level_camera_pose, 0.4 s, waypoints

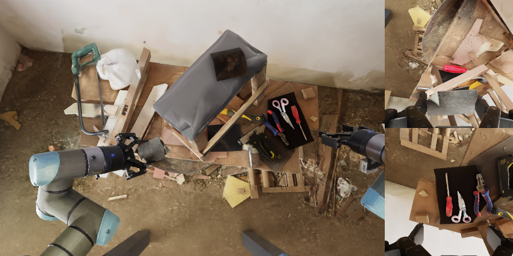R 479 775 205, -18 85 50, -97 -5 -25, 88. L -146 748 125, 66 70 26, -33 -4 94, 70. Camera 977, 0 96 27, 100 0 0
R620694301482585550403495475088 L464687281566570526467496594070

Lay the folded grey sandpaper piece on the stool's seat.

R620694301482585550403495475087 L450654276563569536450500587031
